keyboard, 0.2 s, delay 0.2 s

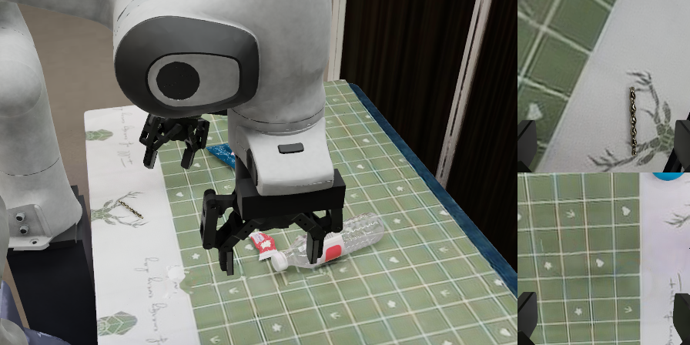R 13 468 485, -1 100 1, -98 -1 -20, 85. L -177 685 973, -29 90 -33, -66 -44 -61, 85. Camera 775, 0 59 81, 100 0 0

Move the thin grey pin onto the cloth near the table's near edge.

L> a1 x1
